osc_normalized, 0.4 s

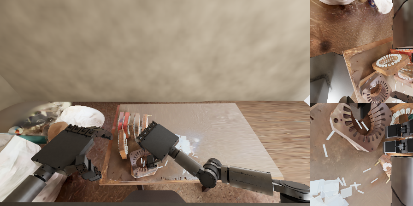R 341 25 108, 7 4 -100, -99 -9 -7, 52, tips -107 -44 148, -128 -97 148, -106 -117 150, -51 -80 42, -34 -101 43. L 251 230 228, -8 -12 -99, 91 41 -12, 131, tips -106 20 158, -179 163 137, -155 185 138, -47 84 40, -28 103 41. Base. Camera 33 -1 757, 72 0 -70, 0 -100 1

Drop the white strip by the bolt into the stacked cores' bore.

[-0.010, 0.019, 0.029, 0.027, 0.005, -0.029, 0.38, 0.000, 0.000, 0.000, 0.000, 0.000, 0.000, 0.000, 0.000, 0.000, 0.000, 0.000, 0.000, 0.000, 0.000, 0.000, 0.000, 0.000, 0.000, 0.000, 0.000, 0.000, -0.55, 0.000, 0.000, 0.000, 0.000, 0.000, 0.000, 0.000, 0.000, 0.000, 0.000, 0.000, 0.000, 0.000, 0.000, 0.000, 0.000, 0.000, 0.000]
